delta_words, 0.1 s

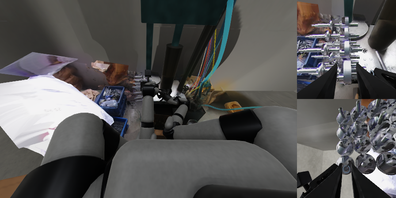R 76 440 529, -76 -17 62, -24 97 -2, 17. L 5 392 525, -2 50 87, 100 0 2, 36. Base. Camera 605, 2 72 69, 100 -3 0

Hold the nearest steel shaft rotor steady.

R right 0 tipaway 0 close 4 L left 1 tipaway 0 close 6 B500500500
